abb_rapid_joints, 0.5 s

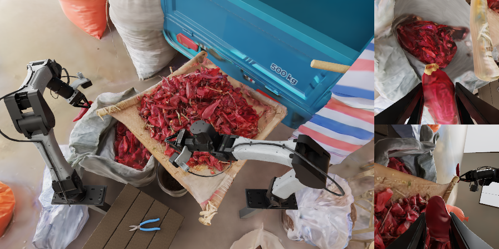R joints 65 90 53 7 -8 -93, 171 29 648, 23 85 -48, 16 45 88, 30. L joints 16 122 104 -79 27 58, 388 432 582, 2 -47 -88, -65 -68 34, 42. Camera -193 -25 1428, 50 -1 -87, 2 -100 3
T_ROB_R: MoveAbsJ [65.2,89.7,53.1,7.5,-8.2,-92.6], vmax, fine, tool0;
T_ROB_R: g_MoveTo 30.2;
T_ROB_L: MoveAbsJ [16.0,121.6,103.7,-79.4,27.2,58.3], vmax, fine, tool0;
T_ROB_L: g_MoveTo 41.7;

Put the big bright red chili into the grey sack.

T_ROB_R: MoveAbsJ [66.5,92.7,54.4,10.5,-10.2,-94.6], vmax, fine, tool0;
T_ROB_R: g_MoveTo 28.0;
T_ROB_L: MoveAbsJ [18.3,130.5,95.4,-69.0,32.8,50.6], vmax, fine, tool0;
T_ROB_L: g_MoveTo 40.2;
